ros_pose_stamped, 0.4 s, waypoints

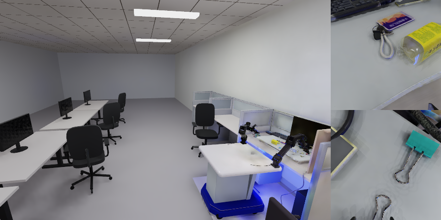R 558 -206 90, 39 -41 -82, -78 -62 -7, 24. L 232 310 189, 87 -39 -31, -40 -91 0, 87. Camera -1530 -1746 1122, 14 96 -24, 99 -14 0
right_pose: {position: {x: 0.5577, y: -0.2059, z: 0.0904}, orientation: {x: 0.856, y: -0.423, z: 0.280, w: 0.100}}
right_gripper: {position: 0.0244}
left_pose: {position: {x: 0.2320, y: 0.3097, z: 0.1886}, orientation: {x: 0.793, y: -0.166, z: 0.574, w: 0.123}}
left_gripper: {position: 0.0866}

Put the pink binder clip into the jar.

right_pose: {position: {x: 0.5588, y: -0.2082, z: 0.0709}, orientation: {x: 0.857, y: -0.422, z: 0.274, w: 0.110}}
right_gripper: {position: 0.0256}
left_pose: {position: {x: 0.2320, y: 0.3098, z: 0.1886}, orientation: {x: 0.793, y: -0.165, z: 0.574, w: 0.122}}
left_gripper: {position: 0.0878}
